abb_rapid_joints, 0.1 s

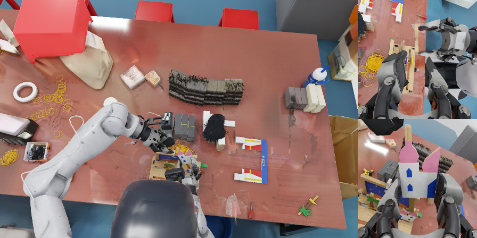R joints -100 -78 53 -130 -125 17 36, 401 -69 326, 99 12 -10, 15 -91 38, 54. L joints 14 -57 -29 -83 -13 -38 -68, 427 -3 379, -17 -80 -58, -95 -3 32, 26. Camera 58 -50 1396, 44 2 -90, 8 -100 1
T_ROB_R: MoveAbsJ [-99.8,-78.1,52.7,-130.4,-124.7,17.4,35.6], vmax, fine, tool0;
T_ROB_R: g_MoveTo 53.8;
T_ROB_L: MoveAbsJ [14.4,-56.7,-29.4,-82.7,-12.9,-38.4,-68.0], vmax, fine, tool0;
T_ROB_L: g_MoveTo 25.8;

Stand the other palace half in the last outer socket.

T_ROB_R: MoveAbsJ [-99.8,-78.1,52.7,-130.4,-124.8,17.4,35.6], vmax, fine, tool0;
T_ROB_R: g_MoveTo 13.6;
T_ROB_L: MoveAbsJ [15.0,-58.3,-28.7,-82.5,-11.3,-37.6,-66.6], vmax, fine, tool0;
T_ROB_L: g_MoveTo 26.3;
